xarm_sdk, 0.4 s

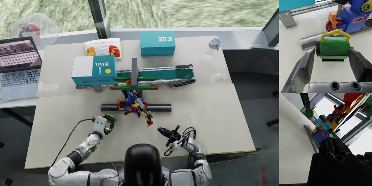R 249 -86 91, 47 86 20, 48 -43 76, 0. L 303 172 97, 81 -32 -49, -38 -93 -2, 54. Camera -30 8 1063, 45 0 -90, -3 -100 -2
right.set_servo_cartesian([248.6, -86.4, 91.1, 75.6, -38.1, 160.4])
right.set_gripper_position(0)
left.set_servo_cartesian([303.4, 172.2, 97.3, -178.0, -60.4, -23.9])
left.set_gripper_position(555)

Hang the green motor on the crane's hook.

right.set_servo_cartesian([248.6, -86.5, 91.0, 75.7, -38.1, 160.3])
left.set_servo_cartesian([264.5, 125.9, 92.5, -179.1, -59.4, -38.7])
left.set_gripper_position(132)
